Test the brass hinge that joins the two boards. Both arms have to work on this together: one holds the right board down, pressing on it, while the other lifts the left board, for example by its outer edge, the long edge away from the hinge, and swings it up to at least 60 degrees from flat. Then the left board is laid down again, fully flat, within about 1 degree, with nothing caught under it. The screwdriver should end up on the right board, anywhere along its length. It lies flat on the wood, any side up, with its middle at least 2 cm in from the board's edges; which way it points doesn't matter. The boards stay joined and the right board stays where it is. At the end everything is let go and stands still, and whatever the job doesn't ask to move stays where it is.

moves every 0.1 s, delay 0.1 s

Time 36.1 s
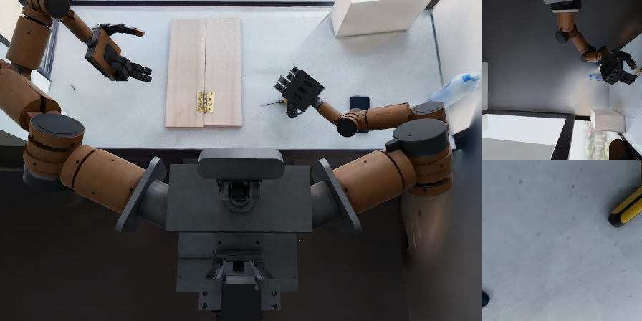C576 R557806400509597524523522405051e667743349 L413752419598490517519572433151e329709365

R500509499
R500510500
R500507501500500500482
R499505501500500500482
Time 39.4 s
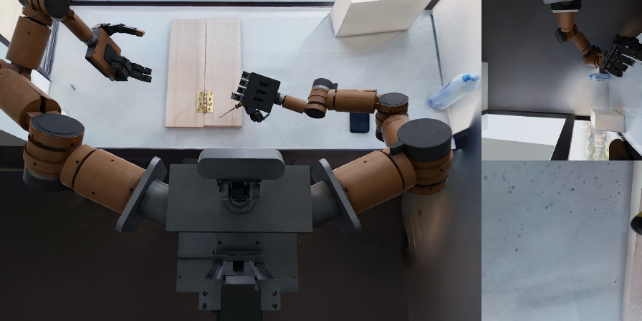C576 R506797389488596525559528424000e637747360 L413752419598490517519572433151e329709365

R476512500500495495500e472497504
R480510503500496495500e475497503
R485508504501498495500e480497502
R489504505501499497500e485498501
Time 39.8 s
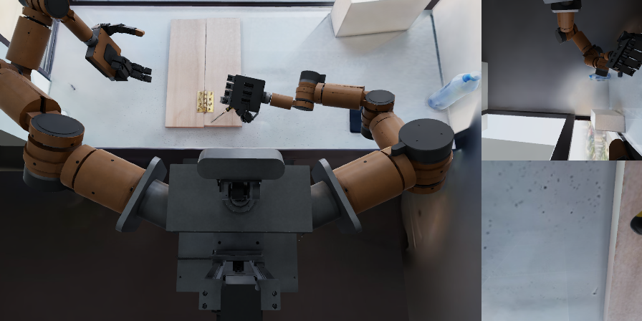C576 R497802390494597524567522429000e626746361 L413752419598490517519572433151e329709365

R494503502e492499500
R498500501e497500500
hold
hold
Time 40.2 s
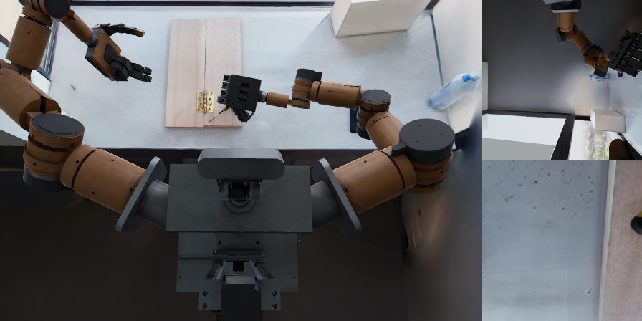C576 R495803390496597525568521429000e622745362 L413752419598490517519572433151e329709365

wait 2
R500502500
R500504501
R500504500
R500503500
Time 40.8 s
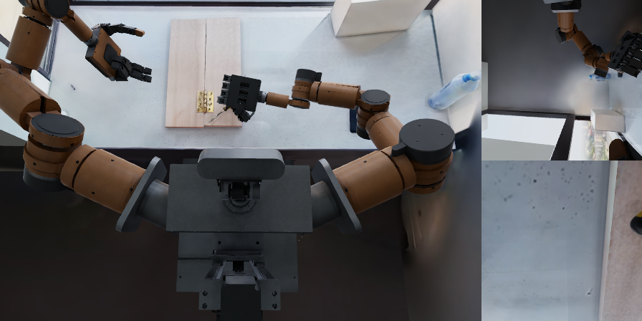C576 R495804391496597525568521429000e622745361 L413752419598490517519572433151e329709365

R500503500
R500503500
R500503500
R500503500
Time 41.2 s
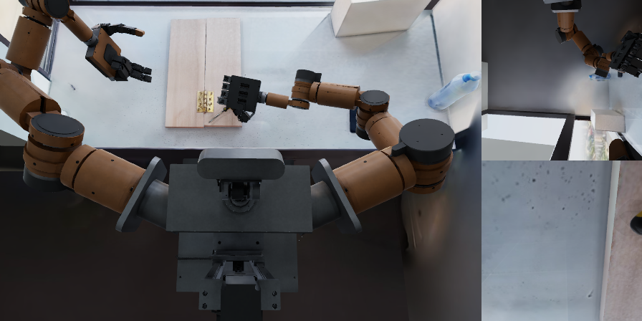C576 R495805391496597525568521429000e621746361 L413752419598490517519572433151e329709365

R500502500
R500502500
R500502500
R500502500
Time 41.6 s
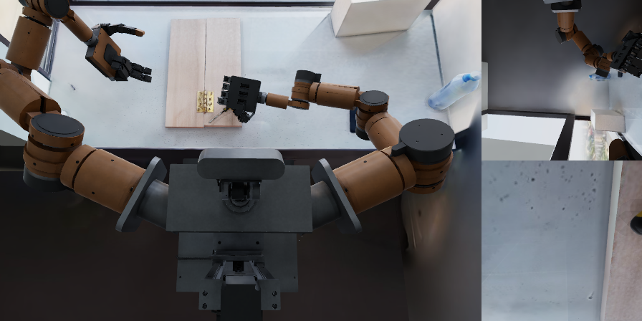C576 R495806391496597525568521429000e621746361 L413752419598490517519572433151e329709365

R499503500
R499503499
R500502499
R500502500
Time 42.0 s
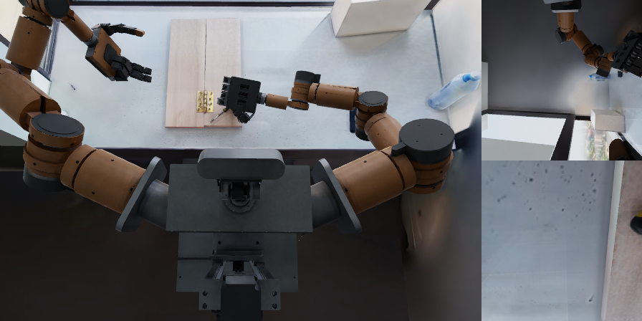C576 R494807391496597525568521429000e620746360 L413752419598490517519572433151e329709365

hold
hold
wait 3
R500500500499501500515
R500500500499501500515
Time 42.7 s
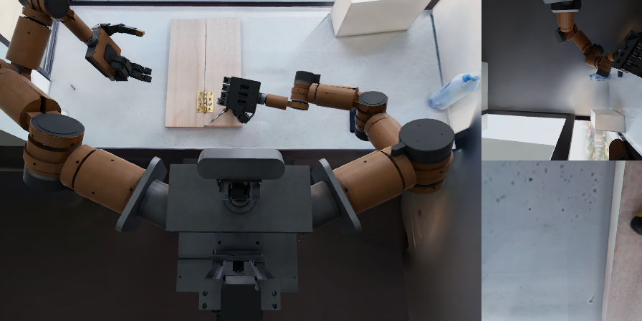C576 R495808391496597524567521429003e620746360 L413752419598490517519572433151e329709365

R500498500500500500520
R500498500500500500508
R500496500500500500512
R501494500500500500510
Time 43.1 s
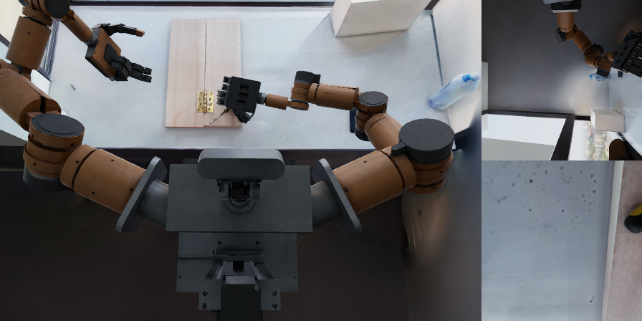C576 R494807390496597524567521429030e621746360 L413752419598490517519572433151e329709365

R500492501500500500512
R500490501500501500509
R500483501500501500517
R500478500499500500514
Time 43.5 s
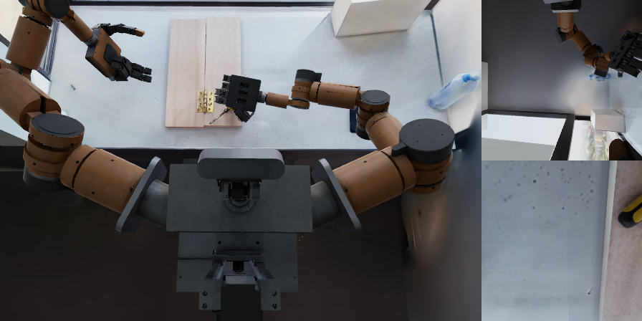C576 R495802391496597525567521429057e623745362 L413752419598490517519572433151e329709365

R507471498499500500534
R514466496500500500530
R523467492500500500508
R530468490
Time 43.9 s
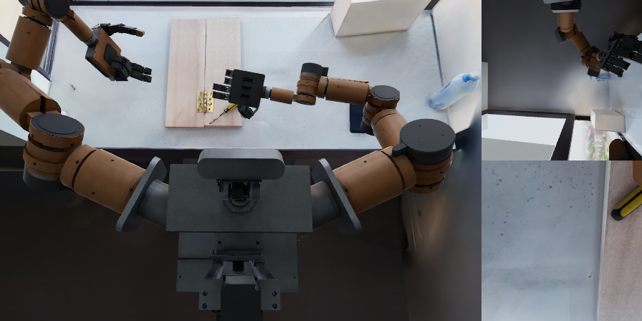C576 R499790389496597525568521429092e630743364 L413752419598490517519572433151e329709365

R532472489
R532476489
R523484493
R514491496
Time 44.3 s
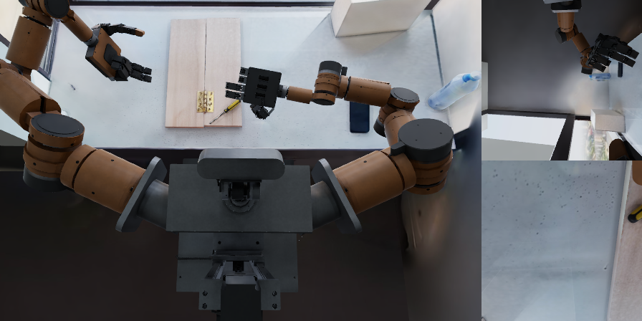C576 R513778384496597524568520429091e645743362 L413752419598490517519572433151e329709365

R507496498
hold
hold
hold
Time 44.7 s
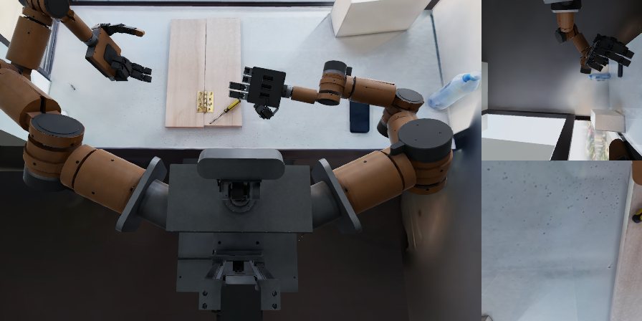C576 R514777383496597524568521429091e648742361 L413752419598490517519572433151e329709365

hold
hold
hold
hold
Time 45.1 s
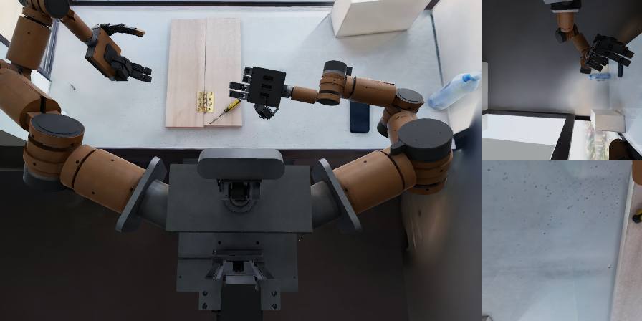C576 R514777383496597524568520429091e648742361 L413752419598490517519572433151e329709365

hold
hold
hold
hold
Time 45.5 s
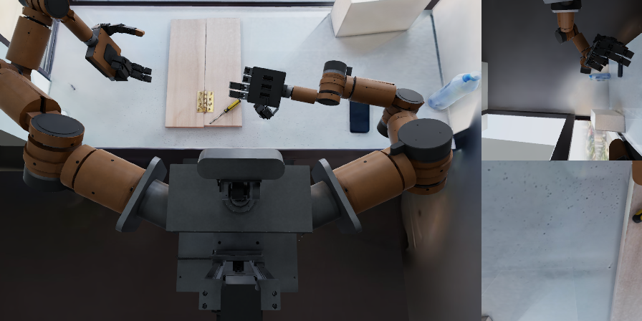C576 R515777383496597524568520429091e648742361 L413752419598490517519572433151e329709365

hold
hold
hold
hold
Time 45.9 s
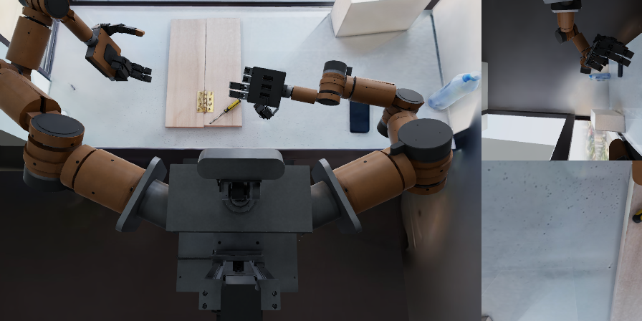C576 R515777383496597524568520429091e648742361 L413752419598490517519572433151e329709365

done
